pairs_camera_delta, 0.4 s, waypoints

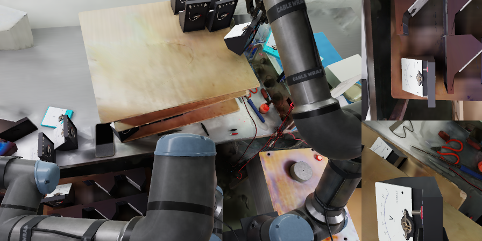R 258 -335 850, -11 44 89, 79 58 -19, 16. L -486 232 832, -10 42 90, 19 90 -39, 87. Camera 1027, 9 -45 -89

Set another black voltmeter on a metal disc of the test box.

R: position x=+20 y=+15 z=-61 rotation rx=+0.3 ry=-0.1 rz=+0.1 grip=-16 | L: position x=+0 y=+0 z=+0 grip=+1
